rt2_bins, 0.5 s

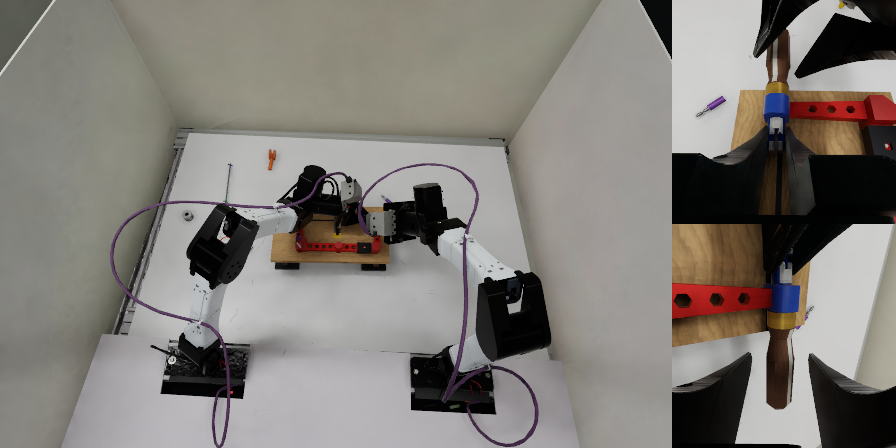R 387 -166 101, 48 52 -71, 80 8 59, 54. L 393 -84 97, 4 -97 -22, -100 -4 0, 16. Camera -108 -23 984, 47 2 -88, 5 -100 0

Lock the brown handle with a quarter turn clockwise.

0 127 129 129 128 138 128 95 128 128 128 128 128 128 255
